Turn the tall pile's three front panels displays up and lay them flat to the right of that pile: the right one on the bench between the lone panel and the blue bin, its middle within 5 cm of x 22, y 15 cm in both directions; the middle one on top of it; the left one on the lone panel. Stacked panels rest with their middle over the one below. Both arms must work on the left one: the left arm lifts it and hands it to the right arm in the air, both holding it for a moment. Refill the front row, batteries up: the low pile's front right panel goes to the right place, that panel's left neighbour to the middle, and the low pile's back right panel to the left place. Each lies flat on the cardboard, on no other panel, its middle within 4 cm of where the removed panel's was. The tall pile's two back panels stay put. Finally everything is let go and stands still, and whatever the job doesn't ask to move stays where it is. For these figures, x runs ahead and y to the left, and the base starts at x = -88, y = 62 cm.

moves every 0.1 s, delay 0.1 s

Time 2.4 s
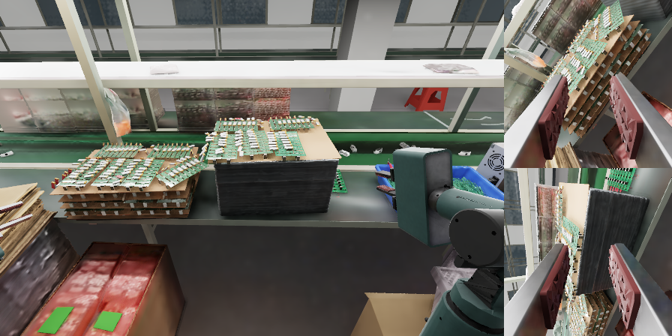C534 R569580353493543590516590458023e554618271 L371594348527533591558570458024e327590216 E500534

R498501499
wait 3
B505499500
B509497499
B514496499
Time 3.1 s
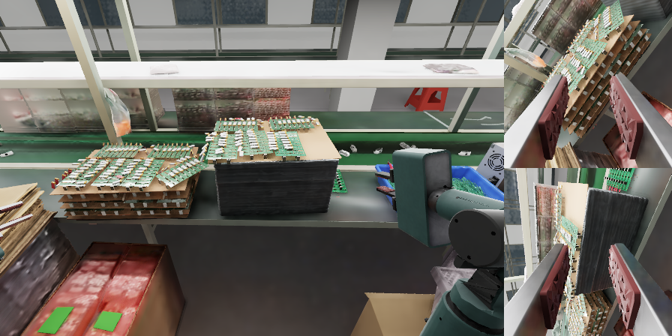C534 R569580353493544590516589458023e555618272 L371594348527533591558570458024e327590217 E500534

B517494499
B518494499
B518493499
B518493499
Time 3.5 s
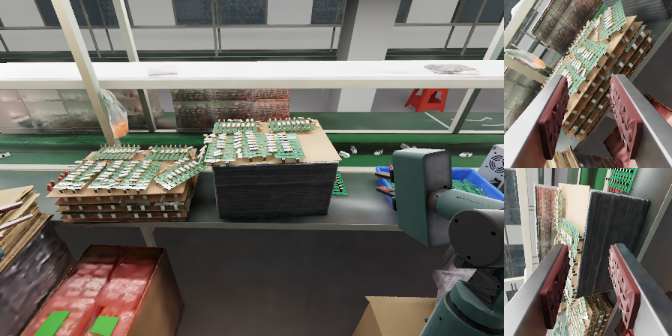C534 R570580356492544590517589458023e556618274 L372594350526533591558570458024e329590218 E500534

B518493499
B518494499
B518494499
B518494499
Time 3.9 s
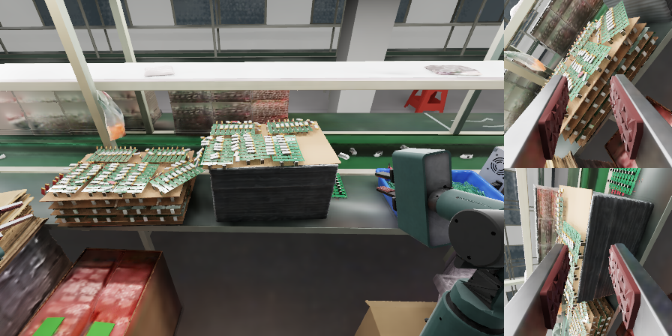C534 R571579353492544590517589458023e558616271 L373592346526533591558570458024e331588214 E500534

B518494499
B518493499
B518493499
B518493499
